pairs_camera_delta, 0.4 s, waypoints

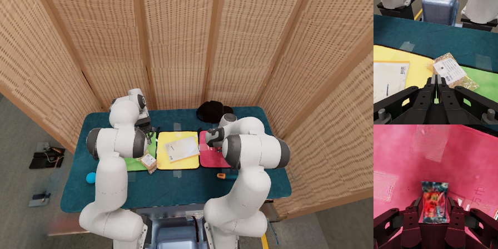R 221 146 1299, -4 56 83, -96 21 -19, 39. L -237 108 1206, 24 95 18, -94 27 -19, 1. Camera 1208, 2 -54 -84

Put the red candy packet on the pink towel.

R: position x=+9 y=+8 z=+10 rotation rx=+1.6 ry=+0.8 rz=-0.3 grip=-39 | L: position x=+0 y=+0 z=+0 grip=-1
